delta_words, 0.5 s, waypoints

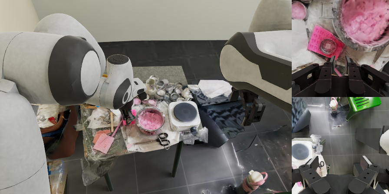R 261 526 402, 2 100 -4, 10 -4 -99, 85. L -89 813 581, 1 100 -1, 51 -1 -86, 22. Camera 870, -1 76 65, 100 1 0

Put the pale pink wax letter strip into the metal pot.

L right 9 down 2 near 104 ccw 26 tipleft 1
